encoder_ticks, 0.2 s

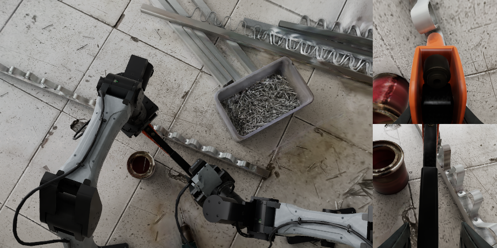R joints 72 82 34 7 29 19, 186 7 101, 67 48 -57, 62 -79 6, 45. L joints -26 117 98 -74 6 -64, 332 126 97, -9 -8 -99, 62 -79 1, 30. Camera 109 42 1049, 21 -3 -98, -15 -99 0
2872,2981,2438,2126,2383,2266,45,1749,3378,3162,1209,2118,1317,30

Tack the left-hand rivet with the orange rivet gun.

2874,2971,2453,2123,2383,2278,45,1749,3375,3170,1201,2112,1313,0
